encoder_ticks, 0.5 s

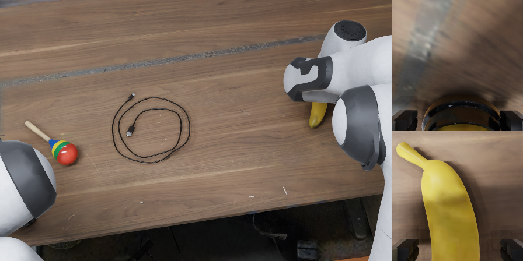R joints -7 40 -5 -114 5 153 36, 583 -372 22, -1 -1 -100, -10 -99 1, 78. L joints 13 32 11 -125 -8 136 50, 425 453 24, -33 -13 -93, 43 -90 -2, 78. Camera 27 65 1136, 41 -7 -91, -17 -99 0
1973,2498,1996,752,2105,3786,2459,78,2198,2417,2178,625,1955,3594,2621,78

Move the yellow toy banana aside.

1968,2499,2003,754,2108,3789,2456,78,2202,2403,2170,604,1951,3610,2630,78
